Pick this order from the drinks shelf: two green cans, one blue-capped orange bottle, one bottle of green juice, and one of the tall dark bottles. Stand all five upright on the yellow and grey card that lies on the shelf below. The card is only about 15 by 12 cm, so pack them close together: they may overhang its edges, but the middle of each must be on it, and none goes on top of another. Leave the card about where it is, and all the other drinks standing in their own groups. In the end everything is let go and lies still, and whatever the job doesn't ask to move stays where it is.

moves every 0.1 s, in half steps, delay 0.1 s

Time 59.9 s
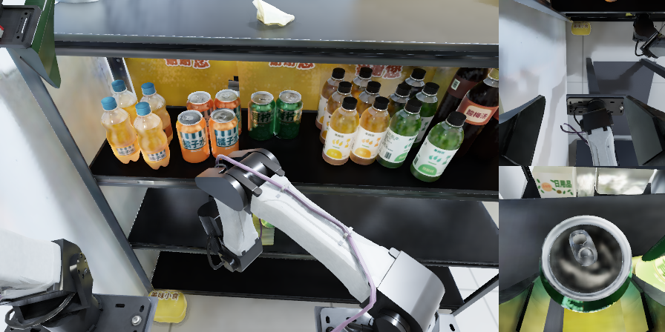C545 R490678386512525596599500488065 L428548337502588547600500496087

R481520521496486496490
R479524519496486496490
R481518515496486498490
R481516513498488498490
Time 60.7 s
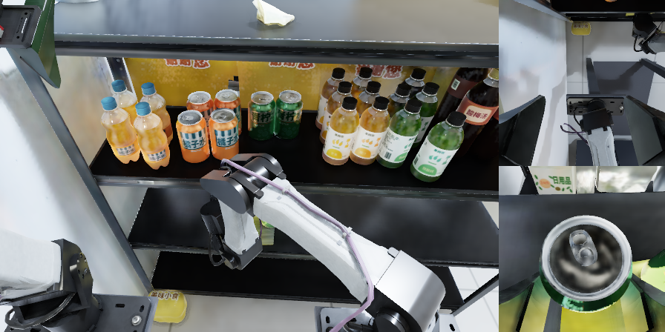C545 R490683389511526596599499489065 L428548337502588547600500496087

R481504511498490500490
R481502511500490500490
R481502511500490500490
R481502511500490500490
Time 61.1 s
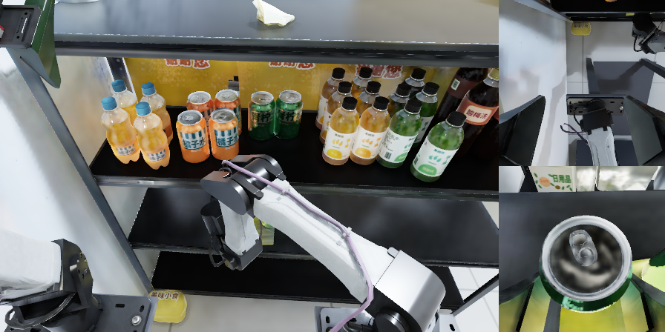C545 R490684389511526596599499489065 L428548337502588547600500496087

R482502509498490500490
R488502505498492498490
R494502502
R496502500
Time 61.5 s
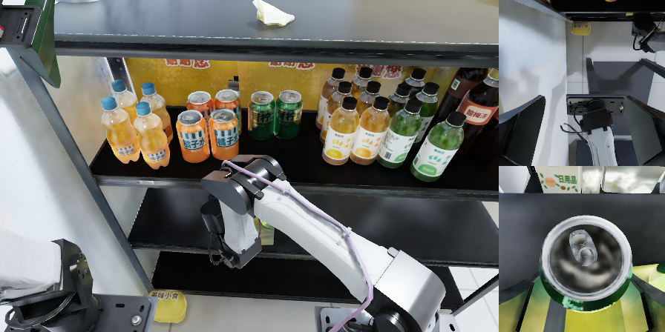C545 R488684390508526596600499492065 L428548337502588547600500496087

hold
hold
hold
R498502498500500500523
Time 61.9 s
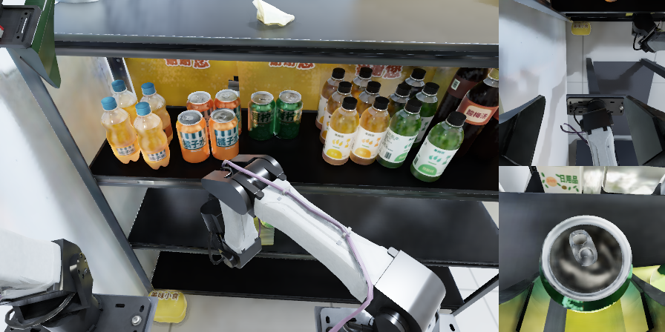C545 R488684390507526596600498493065 L428548337502588547600500496087

R498502498500500500523
R498502498500500500521
R504506496
R504506494
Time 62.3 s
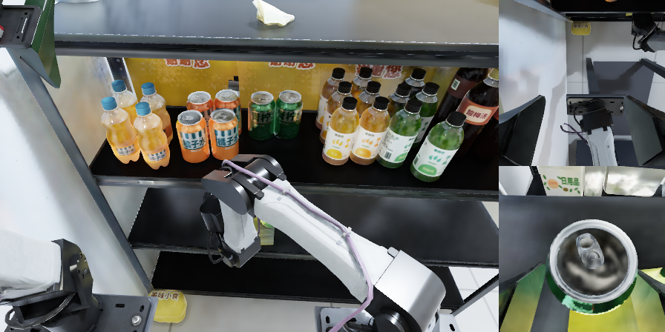C545 R487683391507525597600499493087 L428548337502588547600500496087

R504506494
R504506494
R503506478
R502506462
R503504438
R498498422
R492486418
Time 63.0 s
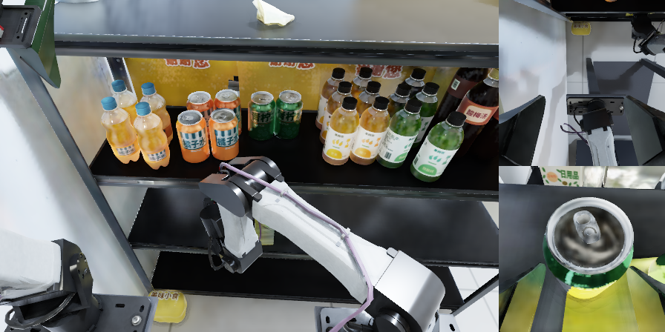C545 R488685385506527596600496495087 L428548337502588547600500496087

R488470425504504506500
R482452433509504510500
R475434441511504511500
R459404448511500515500
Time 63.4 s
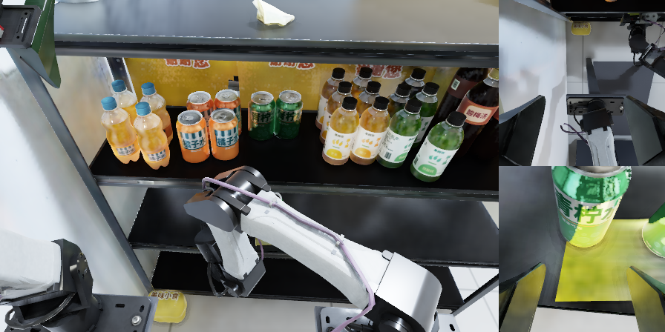C545 R488687370503530595600491499087 L428548337502588547600500496087

R449384449511498515500
R441360451509494516490
R441352449507492514490
R445348453505490510493
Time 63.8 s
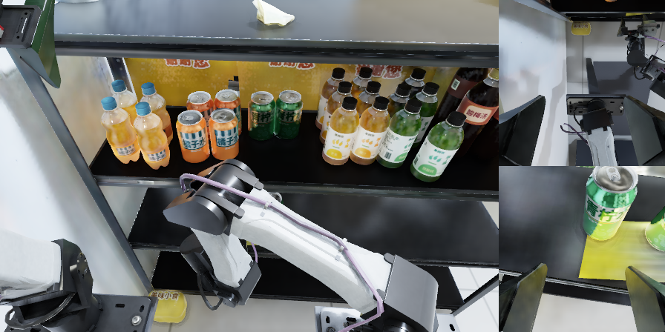C545 R480672361495527596600495506081 L428548337502588547600500496087

R452352457502488506500
R460358460500486500500
R466364460498484496500
R464368464498480494500
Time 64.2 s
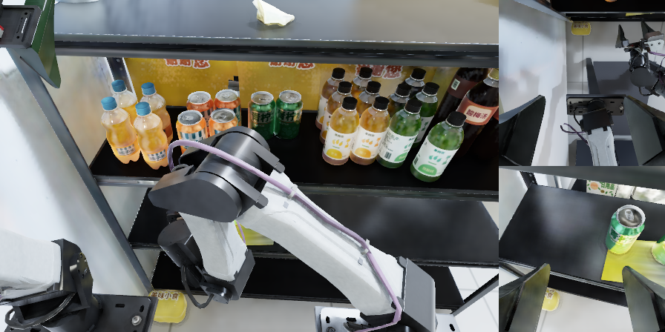C545 R471648354485524596599501515077 L428548337502588547600500496087

R462370464496476492500
R460376470495474488500
R463384476495472484500
R466408492497474482500
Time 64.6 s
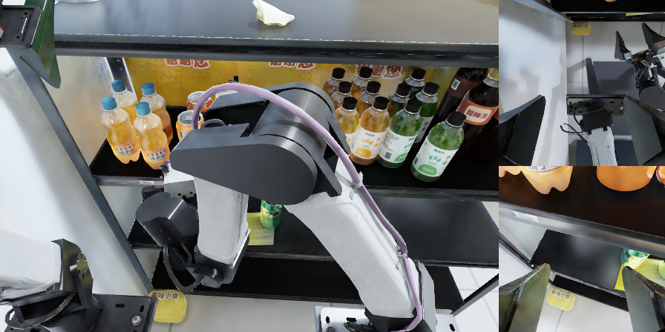C545 R463624351475522594597505525077 L428548337502588547600500496087

R468430504497476482500
R469456522495482484500
R470466534495488488500
R476470539498492492500
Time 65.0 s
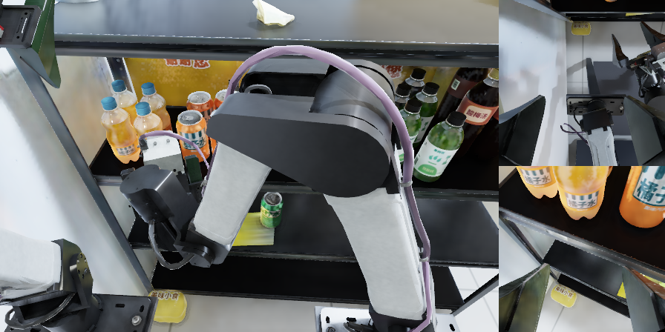C545 R457614352466524591594501535077 L428548337502588547600500496087

R485474525500494494500
R487482519500494494500
R489486519500496494500
R487486525
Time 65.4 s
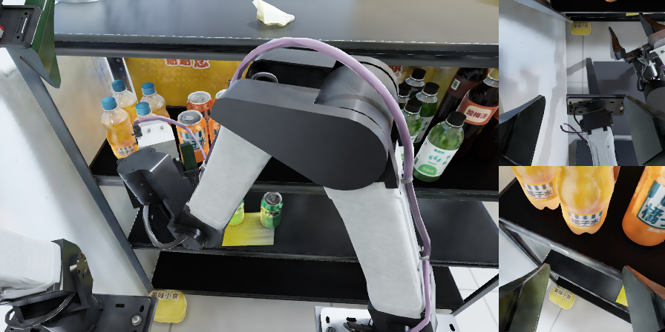C545 R455613356464525590593500537077 L428548337502588547600500496087

R489490525
R491498521
R493504518498498494500
R493508518496498494500
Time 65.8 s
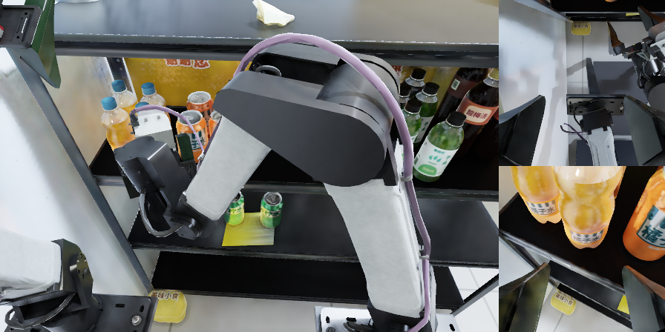C545 R453610360464524590593501537077 L428548337502588547600500496087

R495510518496498494500
R497510512498500494500
R498510506498500494500
R498508502498498494500
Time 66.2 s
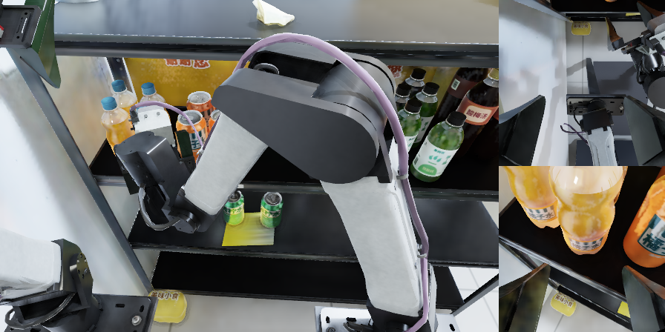C545 R452610362464524590593501537077 L428548337502588547600500496087

R498506502
R498504502
R498504502
R498504504
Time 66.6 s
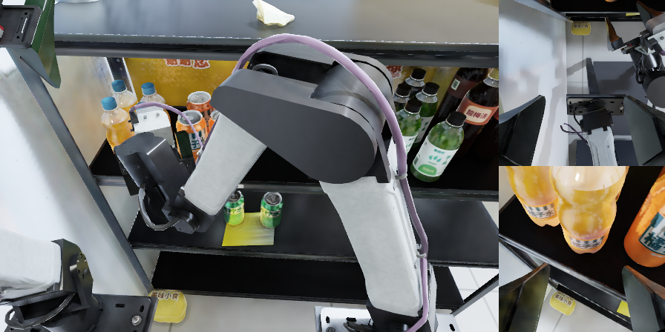C545 R452611362463525590593500538077 L428548337502588547600500496087

R500504504
R502504502
R502504500
hold
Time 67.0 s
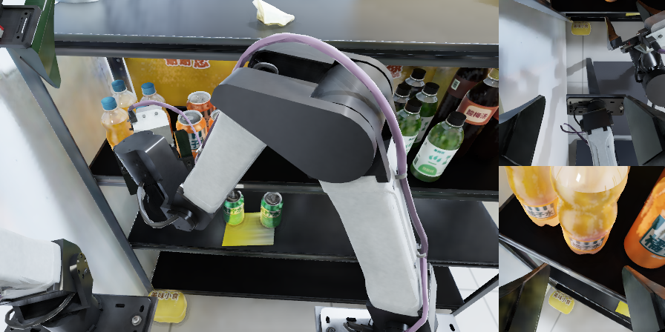C545 R452611362463526589592499538077 L428548337502588547600500496087

hold
hold
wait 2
R495498512
R489496527
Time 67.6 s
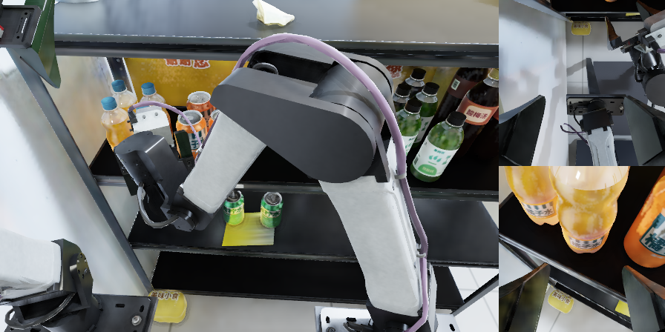C545 R452611362464526589592499538077 L428548337502588547600500496087

R482496543
R483496547
R486498537
R487502527
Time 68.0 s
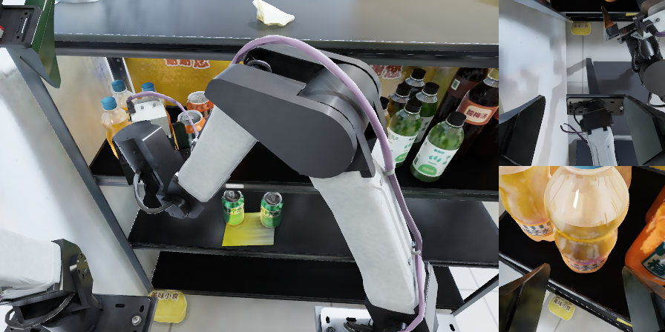C545 R449610369464525590593500537077 L428548337502588547600500496087

R487504521
R487504521
R493504516
R495502514
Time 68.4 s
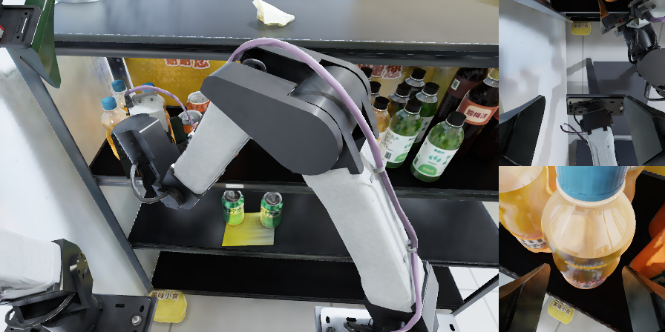C545 R447610373464526590593499538077 L428548337502588547600500496087

R495500514
R493500516
R493500518
R495502514
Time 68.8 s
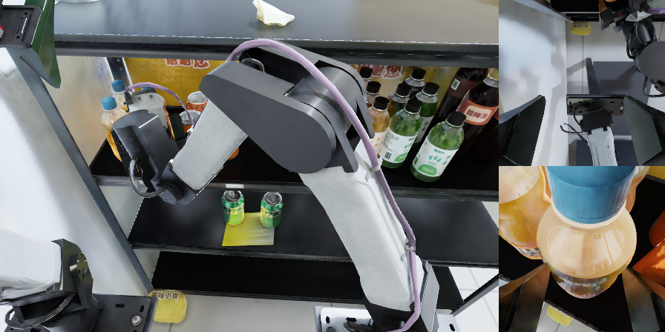C545 R447610375464526590593499537077 L428548337502588547600500496087

R496502508
R498502504
hold
hold
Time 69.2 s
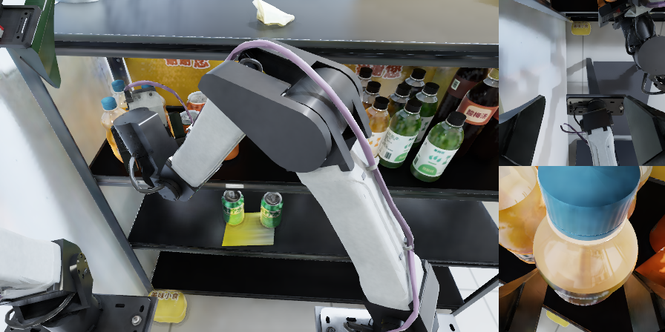C545 R446611376464526590593499537077 L428548337502588547600500496087

hold
R498500502500500500460
R500500500500502500460
R500500500500502500460
R500500500500500500460
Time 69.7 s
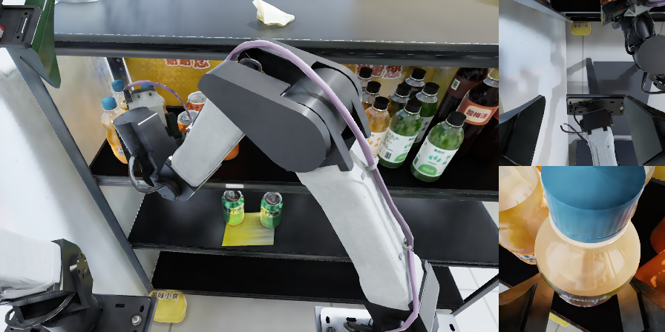C545 R446611376464526589593499538061 L428548337502588547600500496087

R500500500500500500460
R500500500500500500460
R500486496
R502472494
R509456477
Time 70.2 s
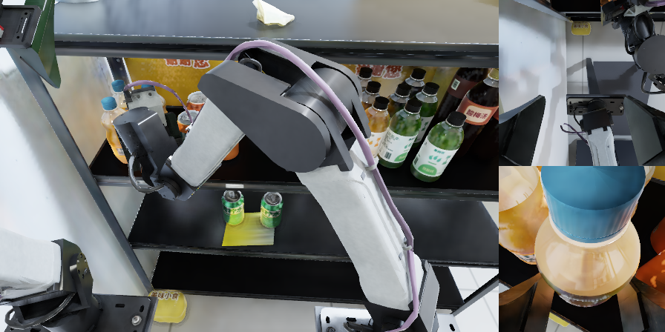C545 R446611376464526589593499538061 L428548337502588547600500496087

R516442459
R527436438500504500490
R530432422502506504490
R532432416505510510490
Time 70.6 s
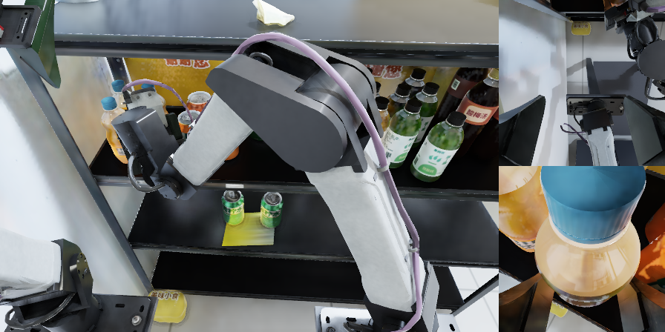C545 R449611372465531588592494539061 L428548337502588547600500496087

R534434420507514516490
R540442430509518520490
R545452437511522519490
R547466447511524521490
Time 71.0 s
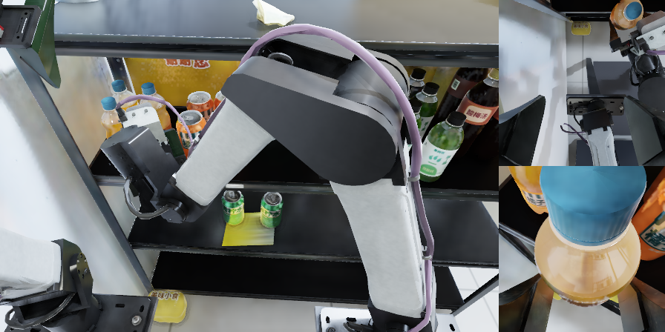C545 R453611358467534588592491538061 L428548337502588547600500496087

R548476453511526523490
R546476469513528527490
R543476480516530531490
R540482492516530533490
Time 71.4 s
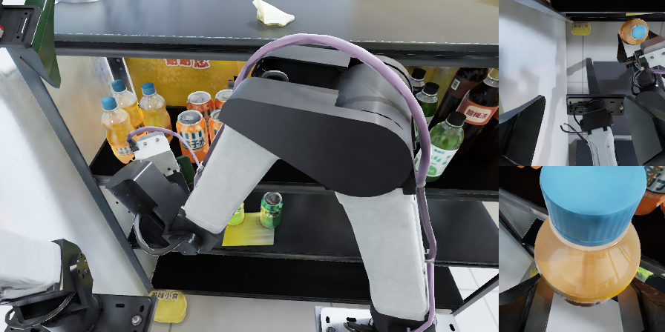C545 R461619350474537589593486533061 L428548337502588547600500496087

R540496496516530531490
R540514500513530527490
R544528500513530525490
R544530500513528523490
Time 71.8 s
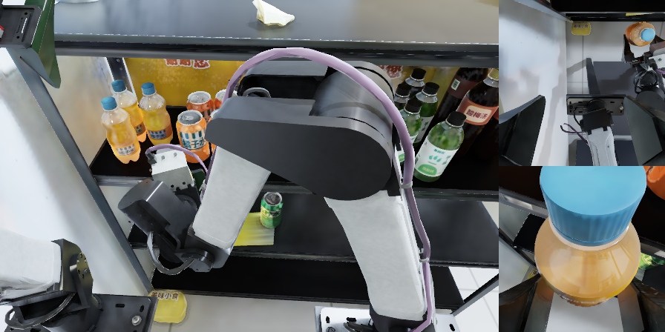C545 R468625348481534592597489524061 L428548337502588547600500496087

R542528502513528523490
R540526504513528525490
R538526506513528525490
R540528506515528523490
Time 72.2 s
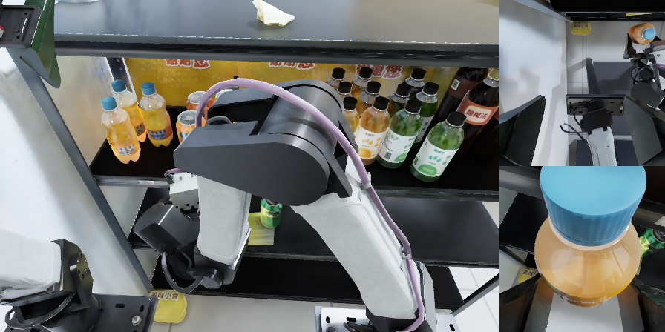C545 R474636348489534593598489516061 L428548337502588547600500496087

R544530508515530521490
R545532510515530521490
R543530514517532521490
R535530516517532521490
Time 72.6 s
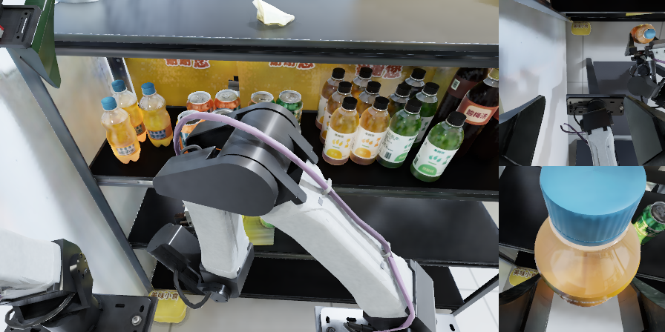C545 R480648346495535594599489509061 L428548337502588547600500496087

R531528522519532521490
R529526524519532521490
R533528524521532519490
R537530524521532517490
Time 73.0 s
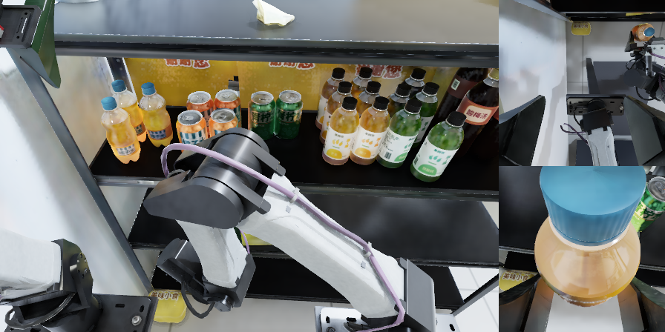C545 R484660347503534594600490500061 L428548337502588547600500496087

R537532524521530515490
R531508522521526515490
R529502520521524513490
R525496521521524513490
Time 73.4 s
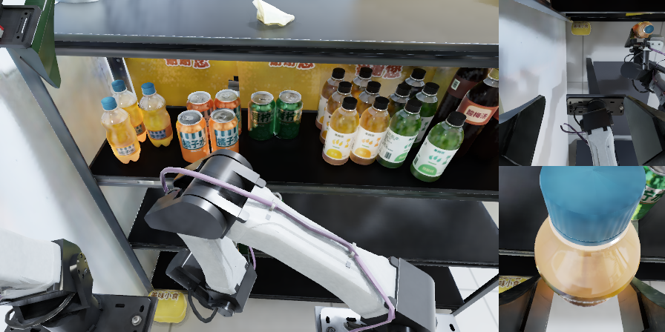C545 R489671349510534594599491493061 L428548337502588547600500496087

R523500521521524513490
R525492517519520511490
R527490515518520507490
R527486515518520507490
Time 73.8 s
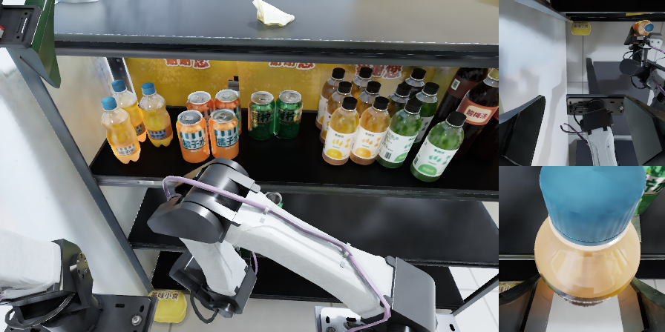C545 R490676350513533594599493489061 L428548337502588547600500496087

R523486515518518507490
R525484513518518505490
R527484513518518505490
R525484513518518505490
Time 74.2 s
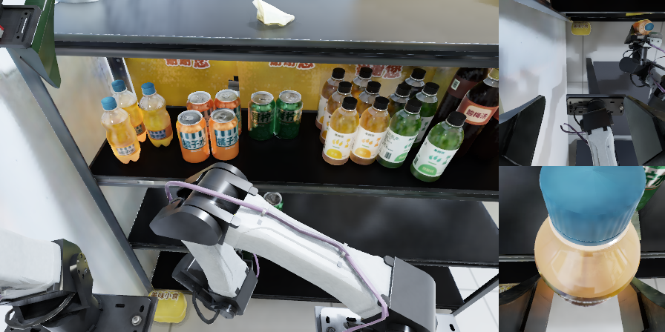C545 R491679351515532593599494486061 L428548337502588547600500496087

R523482513518518505490
R523478513518518505490
R521474511518516505490
R521470509516516503490
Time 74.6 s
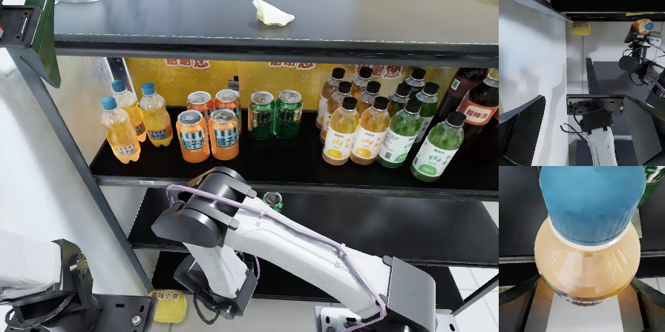C545 R492681351516532593599495485061 L428548337502588547600500496087

R523470509516514503490
R521468509516514503490
R521468509516514501490
R518470507514514501490
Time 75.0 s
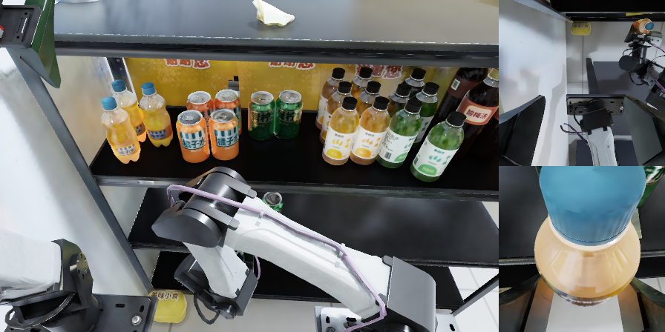C545 R492681352517531594599496483061 L428548337502588547600500496087

R514474505512510501490
R508478506510508501490
R504482504506504502490
R500488502
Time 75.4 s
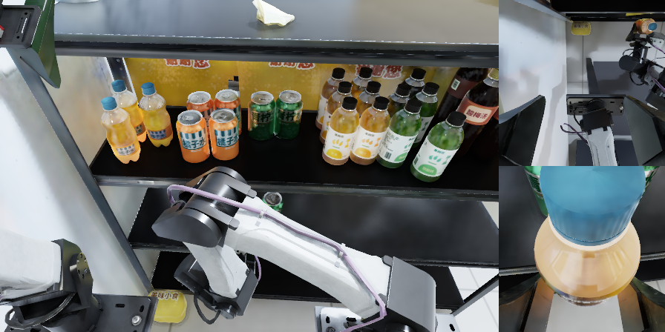C545 R494679352521526594598498479061 L428548337502588547600500496087

R498490502
R492492502
R490494505
R490494505
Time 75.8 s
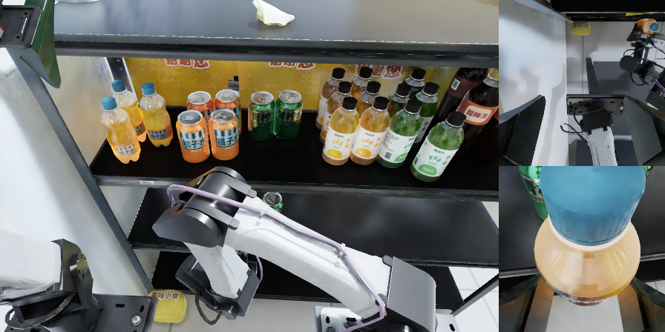C545 R495678352522525594597497478061 L428548337502588547600500496087

R490494503
R492496502
R496498500
hold
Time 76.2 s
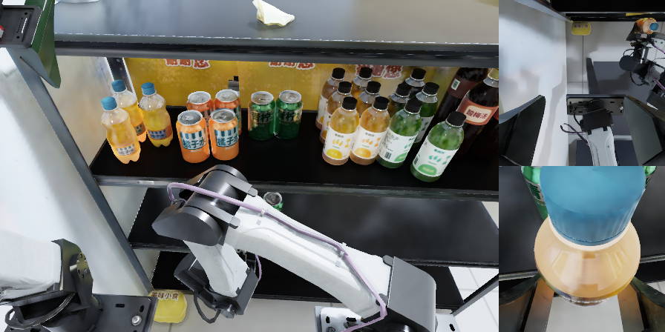C545 R494677353522525594597499478061 L428548337502588547600500496087

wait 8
R501504516
R506506534
R511508557
R518512571
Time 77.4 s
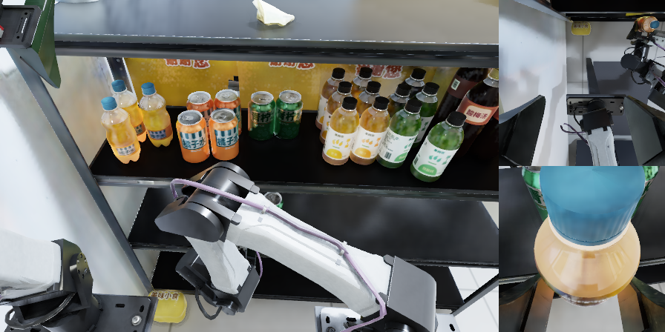C545 R495676356522525594597500477061 L428548337502588547600500496087

R520520575
R514528569498494496490
R508532544498492494490
R504532534498490494490
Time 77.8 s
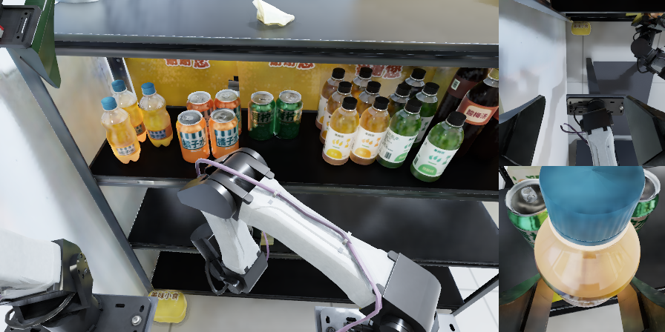C545 R499675368526525593596500473061 L428548337502588547600500496087

R502532530498490496490
R500534532498490498490
R501532526498492500490
R503534518498492500490
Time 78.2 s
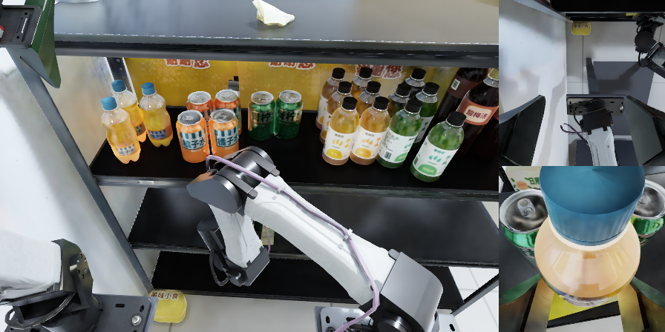C545 R500676374525524594597499474061 L428548337502588547600500496087

R501538510496492500490
R496542508498492500490
R496538506498492500490
R498540502498492500490
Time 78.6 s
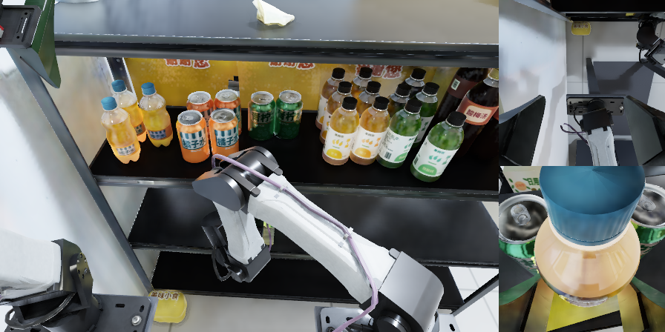C545 R500678377525525594597498475061 L428548337502588547600500496087

R498540498498492500490
R498542500498494502490
R496538500498494502490
R498532500500494502490
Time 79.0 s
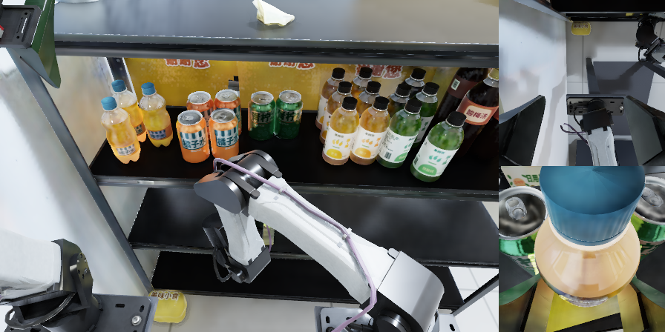C545 R500681377525525594597497475061 L428548337502588547600500496087

R500530498498494502490
R500530496498494502490
R500528496498494502490
R500528494498494502490
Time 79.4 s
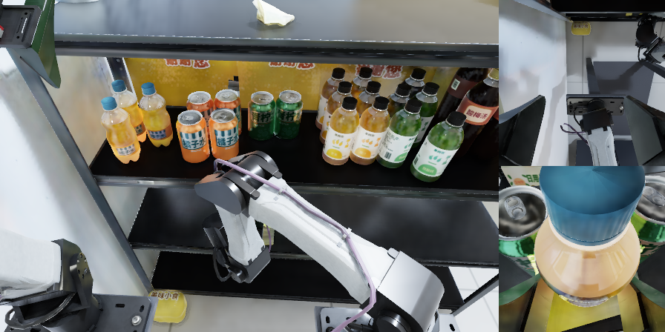C545 R500681378524525594597498476061 L428548337502588547600500496087

R500524494
R498512498
R496502502
R496502502
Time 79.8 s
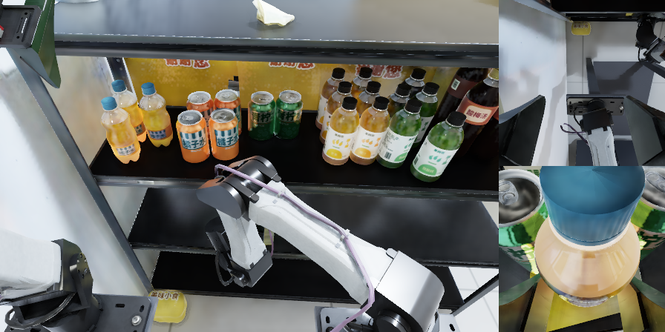C545 R500684377522526594597498477061 L428548337502588547600500496087

hold
hold
hold
R500502498500500500514
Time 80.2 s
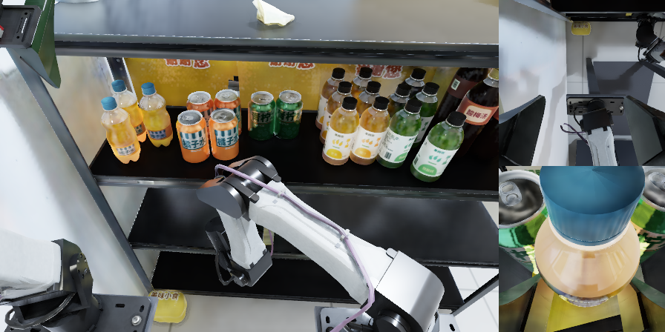C545 R500684377522526594598499478061 L428548337502588547600500496087

R500502498500500500509
R500502498500500500508
R506508494
R506510494496500494500
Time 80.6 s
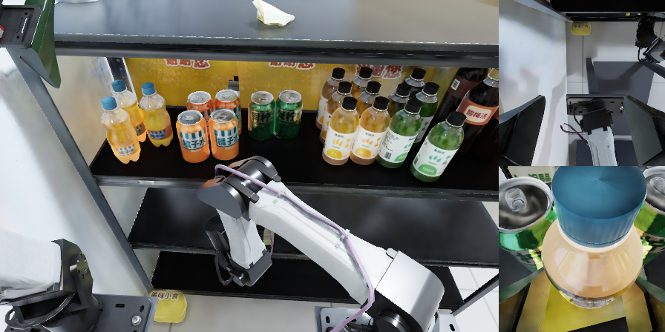C545 R499683378521525595598501478070 L428548337502588547600500496087

R506508494
R506508494
R503508476
R498508460
R497506438
R490504418
R491486412496500498500
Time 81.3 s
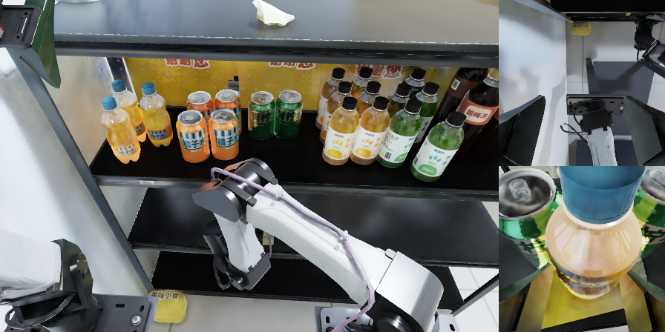C545 R498684374521525595598499479070 L428548337502588547600500496087

R496466420496500500500
R503422436496500504513
R497384452497498510513
R498354464495494512509
